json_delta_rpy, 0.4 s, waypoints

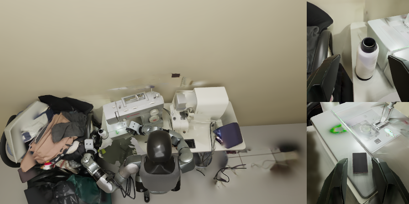R 248 209 107, 22 83 -51, 97 -26 0, 30. L 172 411 139, 94 -4 -33, -3 -100 2, 60. Camera -132 46 1182, 49 0 -87, 3 -100 2

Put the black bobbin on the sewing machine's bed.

{"right": {"position": {"x": -2.2, "y": -7.2, "z": 4.7}, "rotation": {"roll": 0.1, "pitch": 0.0, "yaw": -0.3}, "grip": 0.36}, "left": {"position": {"x": 0.2, "y": -0.2, "z": 0.1}, "rotation": {"roll": 0.0, "pitch": 0.0, "yaw": -0.1}, "grip": 0.74}}
